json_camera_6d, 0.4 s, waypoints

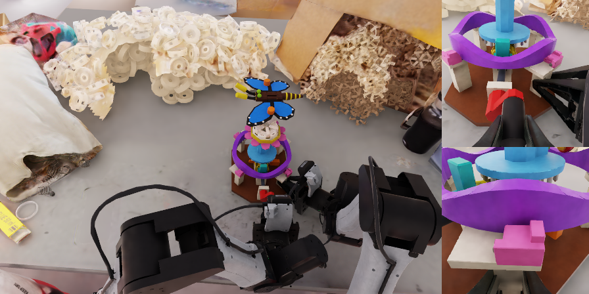R 178 97 841, -72 -38 59, 68 -57 46, 17. L 127 147 744, 4 -60 80, 100 -2 -6, 17. Camera 752, 0 -62 -78
{"right": {"position": [0.178, 0.097, 0.841], "rotation": [-0.162, -0.729, -0.665, 0.678, -0.572, 0.462], "gripper": 0.017}, "left": {"position": [0.127, 0.147, 0.744], "rotation": [-0.052, -0.797, -0.602, 0.998, -0.018, -0.063], "gripper": 0.017}}

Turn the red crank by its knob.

{"right": {"position": [0.178, 0.097, 0.841], "rotation": [-0.159, -0.729, -0.665, 0.678, -0.571, 0.463], "gripper": 0.011}, "left": {"position": [0.130, 0.149, 0.747], "rotation": [-0.059, -0.803, -0.593, 0.997, -0.017, -0.076], "gripper": 0.010}}
